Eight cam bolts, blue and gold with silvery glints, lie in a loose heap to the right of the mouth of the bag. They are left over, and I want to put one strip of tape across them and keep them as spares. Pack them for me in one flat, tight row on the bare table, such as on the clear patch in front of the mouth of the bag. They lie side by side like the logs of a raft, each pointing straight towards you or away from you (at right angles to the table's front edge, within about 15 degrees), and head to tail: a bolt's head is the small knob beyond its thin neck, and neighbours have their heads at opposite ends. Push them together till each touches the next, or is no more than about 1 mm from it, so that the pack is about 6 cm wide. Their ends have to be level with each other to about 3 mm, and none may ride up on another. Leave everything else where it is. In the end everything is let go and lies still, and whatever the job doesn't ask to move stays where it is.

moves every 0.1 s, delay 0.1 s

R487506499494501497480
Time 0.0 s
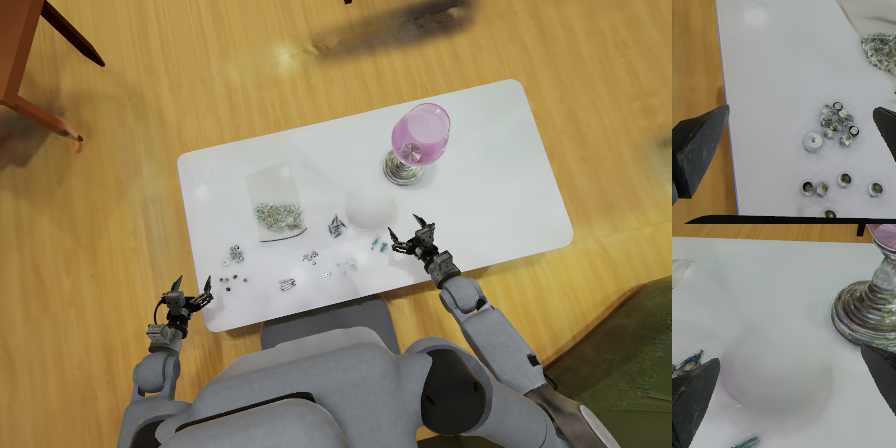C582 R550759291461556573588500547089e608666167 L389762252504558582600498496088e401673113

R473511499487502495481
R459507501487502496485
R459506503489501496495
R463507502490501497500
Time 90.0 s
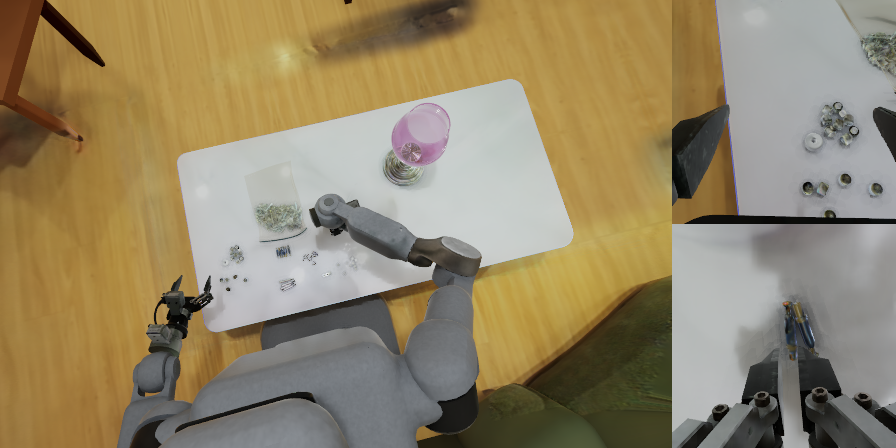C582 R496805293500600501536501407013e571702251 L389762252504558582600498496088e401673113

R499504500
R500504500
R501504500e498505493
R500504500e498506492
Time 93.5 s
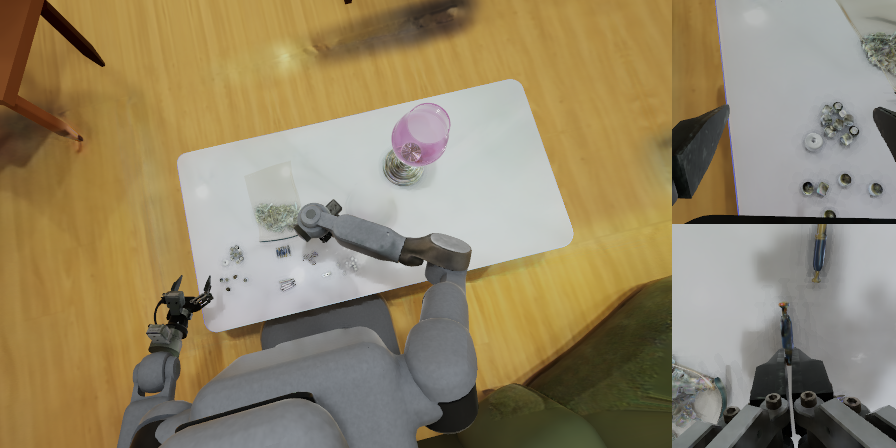C582 R483800284499600501573501431007e566702254 L389762252504558582600498496088e401673113

R476499485501480500500e483493518
R477500487501479500500
R476502486500479500500
R477503486500480499500
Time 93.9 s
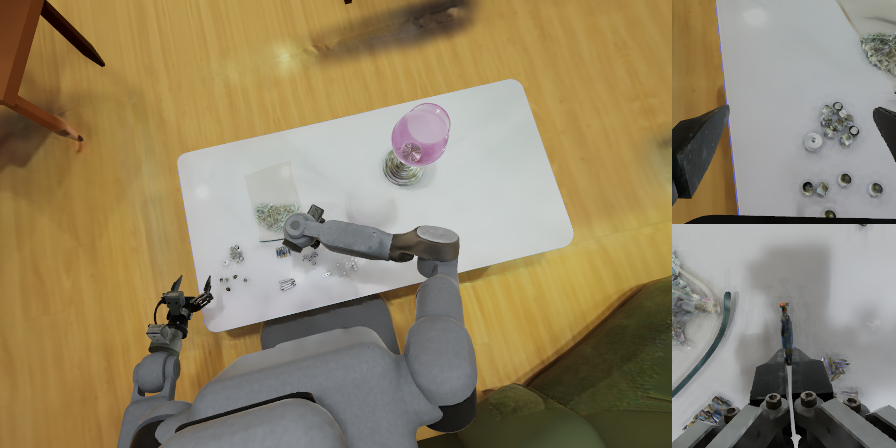C582 R474799277499600500590501456007e559701260 L389762252504558582600498496088e401673113

R479504487501481499500
R481505488501484500500e481494513
R486504492500488500500e485492513
R491504496501489499500
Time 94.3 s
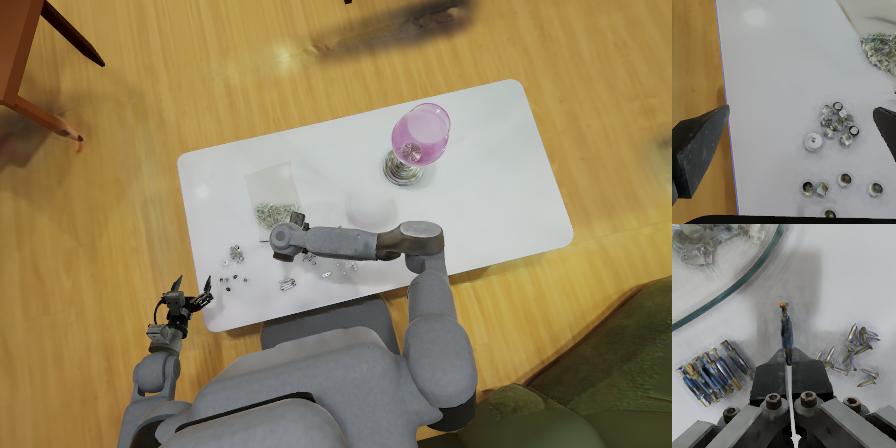C582 R465801272499600500598501479007e552700263 L389762252504558582600498496088e401673113

R491504497501490500500
R492505495500490500500
R494504497500492500500
R496503499500495500500e492493509
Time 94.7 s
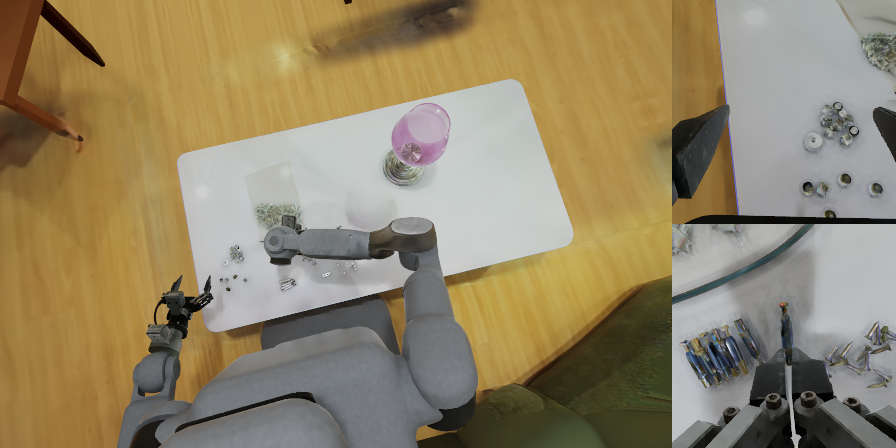C582 R462803269499600500600501493007e548699265 L389762252504558582600498496088e401673113

R496503499500490500500e492491511
R497504501501485499500
R497503500501488500500
R498502500501489500500
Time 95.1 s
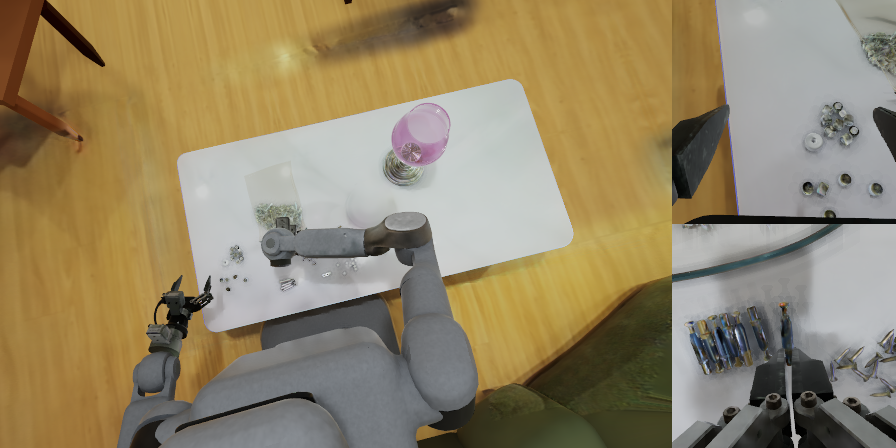C582 R460804268499600500600501509007e545697268 L389762252504558582600498496088e401673113

R499502501500487500500
R499502501500492500500
R501501503
hold
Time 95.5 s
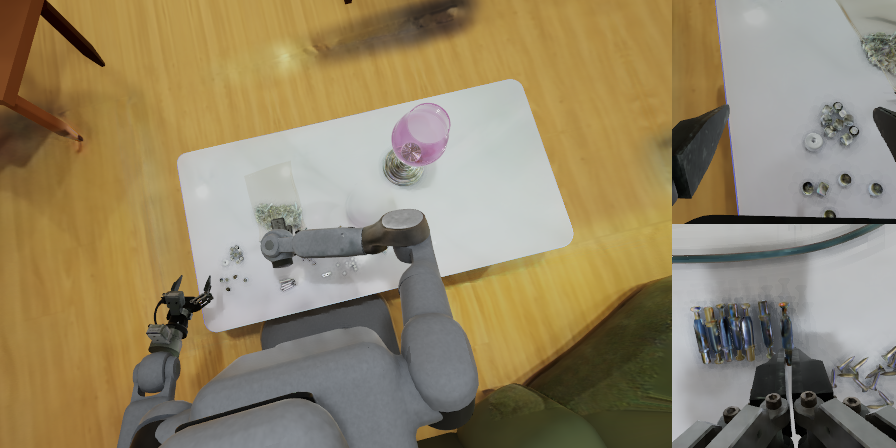C582 R460804268499600500598501522007e543695270 L389762252504558582600498496088e401673113

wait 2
R499503501
R498505501
R499506500
R501506499
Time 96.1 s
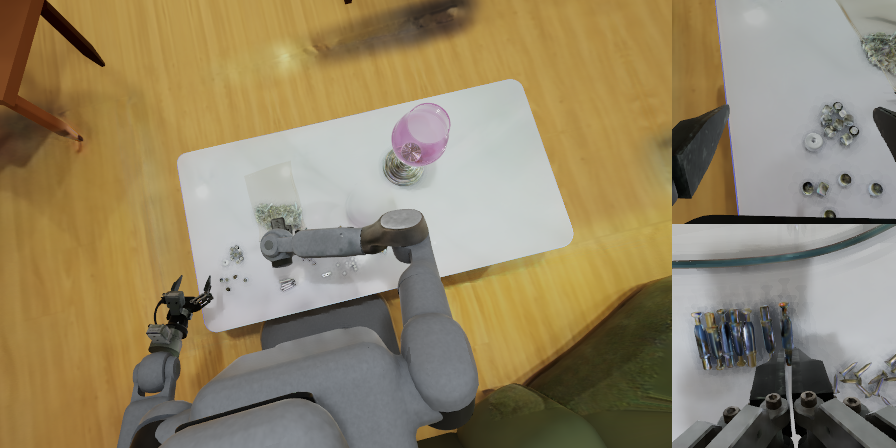C582 R459805269499600500598501521007e543696269 L389762252504558582600498496088e401673113

R501504499
R501503499
hold
hold
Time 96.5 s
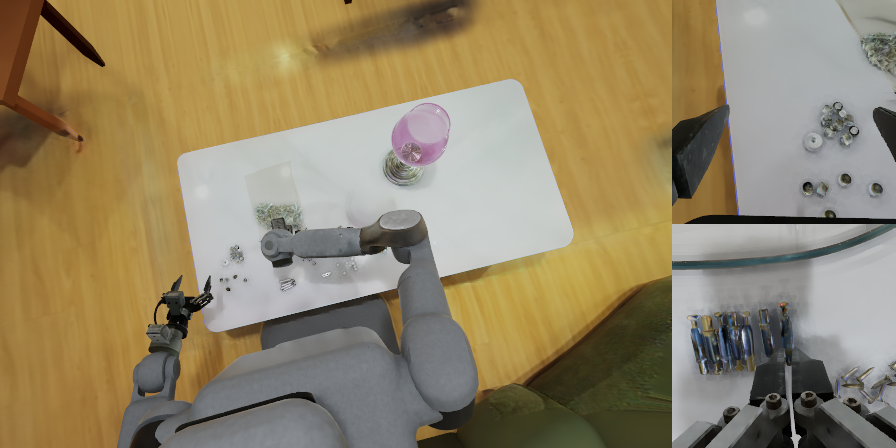C582 R459807269499600500598501521007e542696269 L389762252504558582600498496088e401673113

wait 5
R500500500500499500514
R500500500500499500505
hold
hold
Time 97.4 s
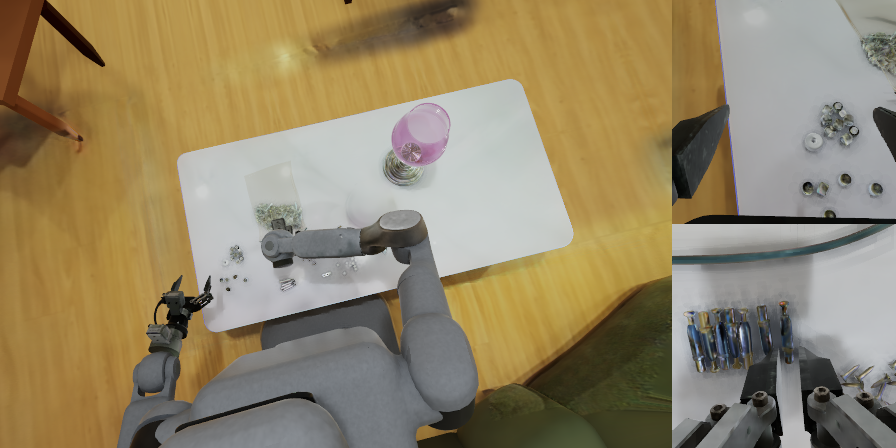C582 R460807268499600500597501522013e542696269 L389762252504558582600498496088e401673113

hold
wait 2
R500495500
R500492500
R501487500
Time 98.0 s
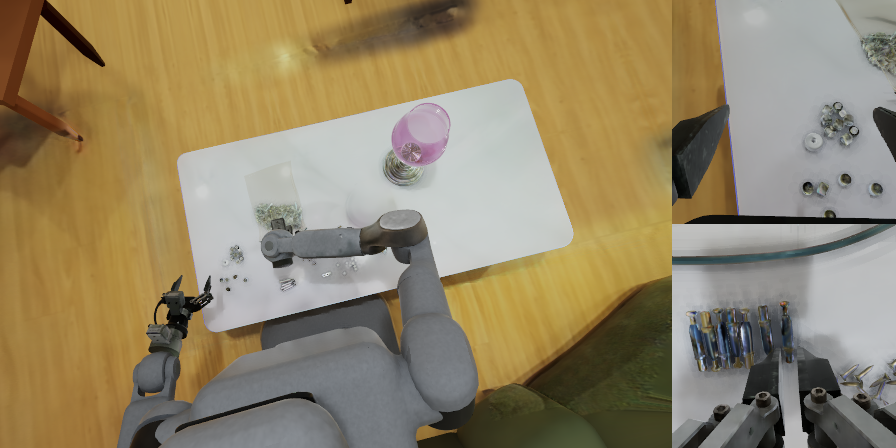C582 R459806268499600500597501523012e543696269 L389762252504558582600498496088e401673113

R504484502
R511487507500509500505
R518492511500518500505
R527496514500520500500
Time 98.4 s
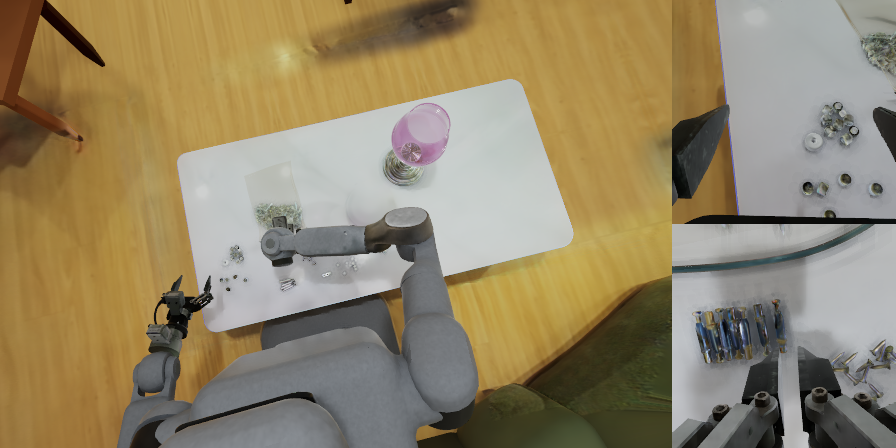C582 R462801270499600500599501514014e546694270 L389762252504558582600498496088e401673113

R530496514500520500500
R532497515500521500500
R531497515499520500500
R532498515499520500500e527494497
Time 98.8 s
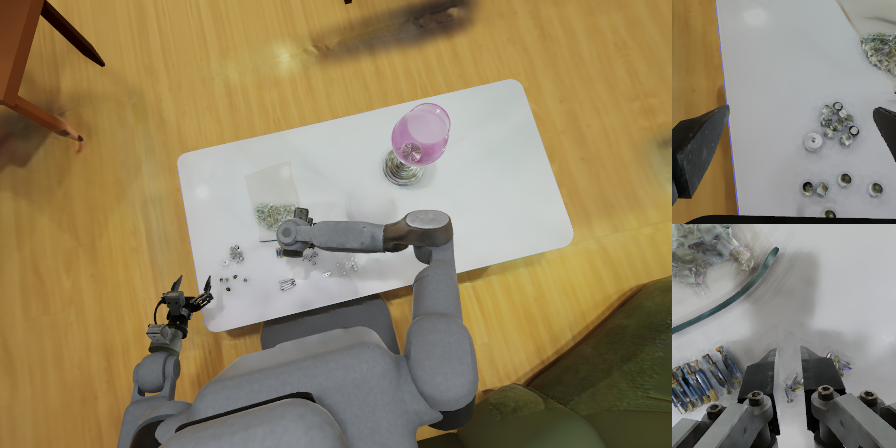C582 R472800276499600501599501485016e557694268 L389762252504558582600498496088e401673113

R531498516500521500500
R532497517500520499500
R531497516500520500500
R529498515500519500500
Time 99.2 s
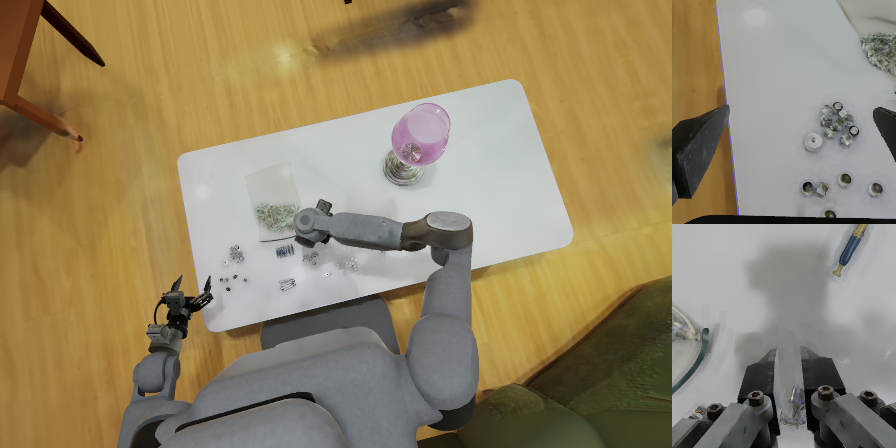C582 R484799283499600501590501457016e567692266 L389762252504558582600498496088e401673113

R526499511500516500500
R520498509500512500500
R512499505500507500500
R509499504500508500500
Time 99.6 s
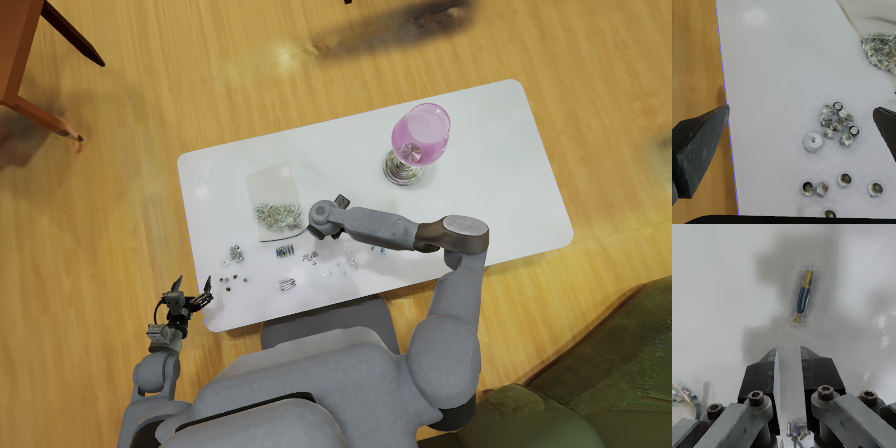C582 R493798287500600501580501440016e574691263 L389762252504558582600498496088e401673113

R510499503499510500500
R511498505500509500500
R509499505500508500500
R507499502500506500500
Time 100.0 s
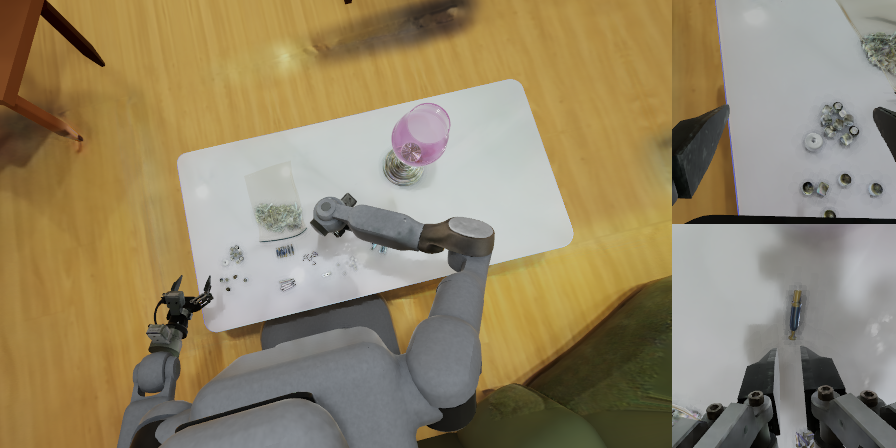C582 R496798289500600501572501431016e576691262 L389762252504558582600498496088e401673113

R507499502500508500500
R508499502500511500500
R506499502500508500500
R505499501499507500500
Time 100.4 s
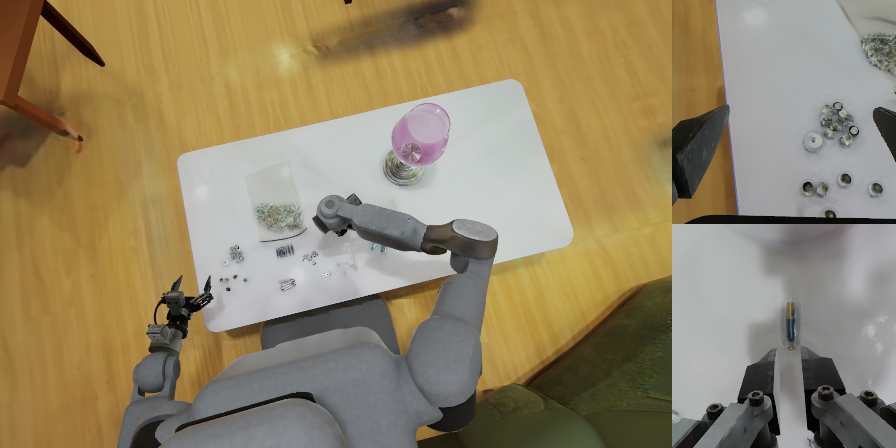C582 R498797290500600502563501423016e578691261 L389762252504558582600498496088e401673113

R504499501499508500500
R504500501500505500500
R503501500e502504494
R503500499e501504495
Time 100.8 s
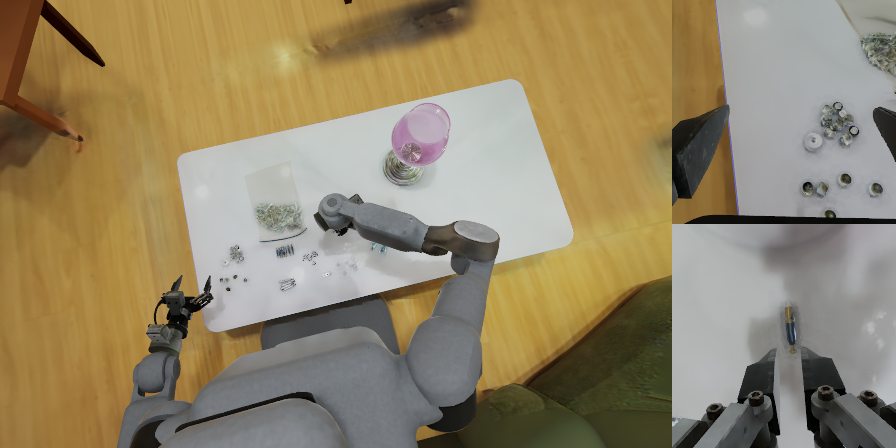C582 R499797291500600501557501418016e578691260 L389762252504558582600498496088e401673113

R500500498
hold
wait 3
R500508499
R500517500
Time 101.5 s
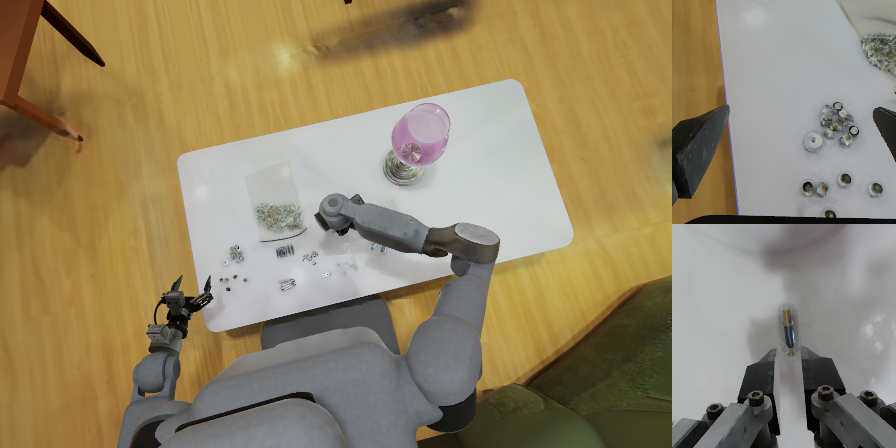C582 R499797291500600501557501418016e578692258 L389762252504558582600498496088e401673113

R502519500
R503517499
R502514499e495509492
R501512499e495509492
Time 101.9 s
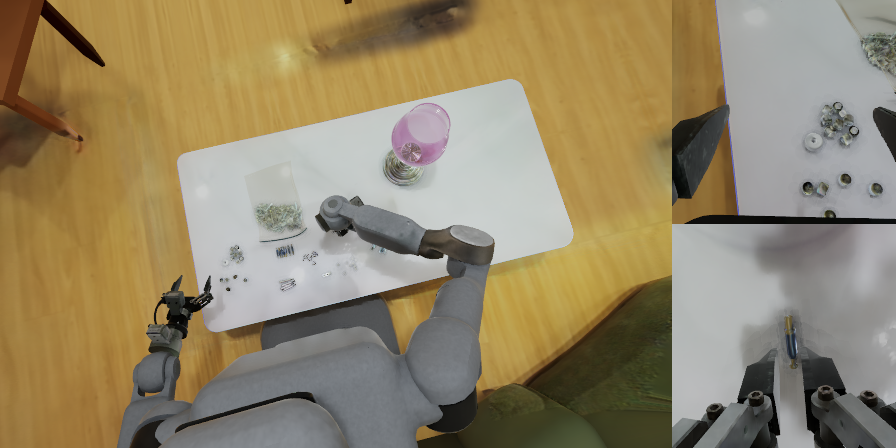C582 R499804291500600501557501418016e577695257 L389762252504558582600498496088e401673113

R500509499
R501507501
R501505501
R501503501
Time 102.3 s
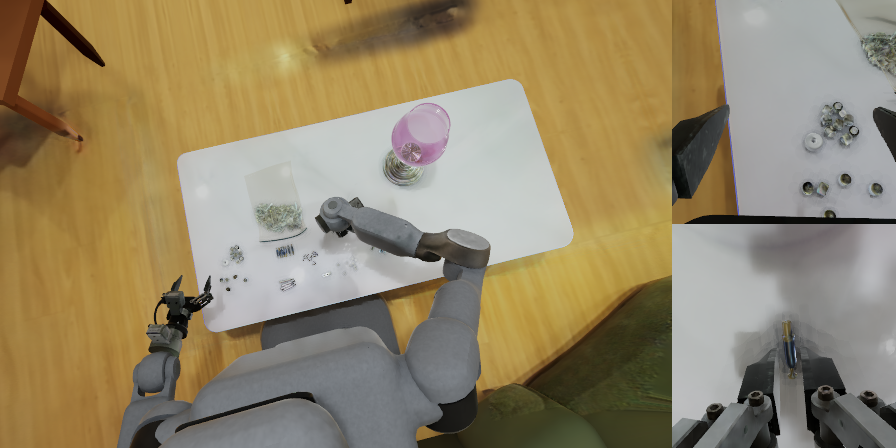C582 R499807291500600501557501418016e575697255 L389762252504558582600498496088e401673113

R500502501500500500494
R501501501500500500494
R501501501500500500491
R501500501500501500493
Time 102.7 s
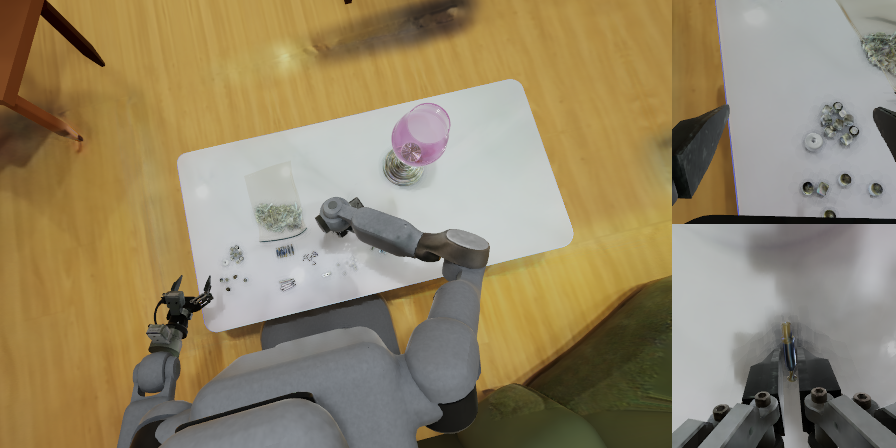C582 R499807290500600501557501418011e575697255 L389762252504558582600498496088e401673113

R501500501500501500494
R500500501500500500495
R500501500500500500495
R500500500500500500495
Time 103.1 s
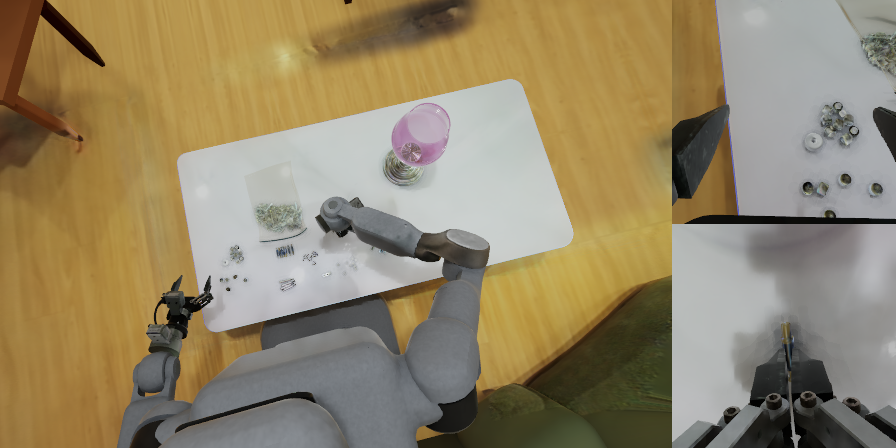C582 R499807291500600501557501418006e575697255 L389762252504558582600498496088e401673113

R500497500500500500504
R500494500
R500489500
R501485502
R500489502
R500495502
